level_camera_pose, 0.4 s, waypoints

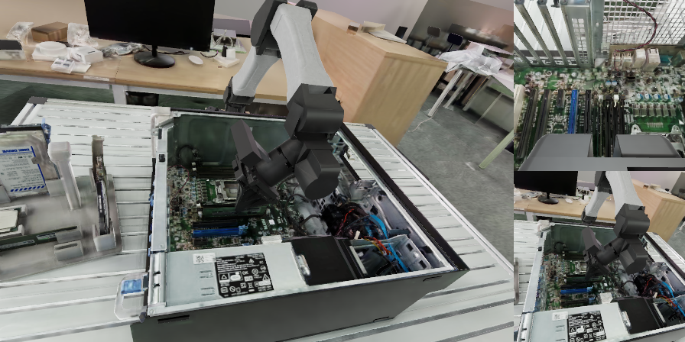R 58 411 376, -65 75 -15, -24 -1 97, 0. Camera 464, 14 62 77, 98 -22 0
R514603344435575485476499597000

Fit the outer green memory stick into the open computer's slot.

R514603344435575485475498597018
